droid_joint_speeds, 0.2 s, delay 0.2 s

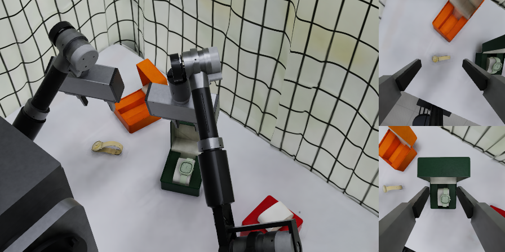R joints 149 -101 -131 -71 27 104 22, 512 22 173, 27 13 -95, 44 -90 0, 41. L joints 59 108 108 104 -159 127 -35, 412 218 198, 23 11 -97, 42 -91 0, 64. Camera -55 -454 1092, 48 40 -78, 64 -77 0

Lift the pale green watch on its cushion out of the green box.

[-0.04, 0.03, 0.00, -0.13, 0.00, 0.07, 0.03, 0.51, 0.00, 0.00, 0.00, 0.00, 0.00, 0.00, 0.00, 0.22]
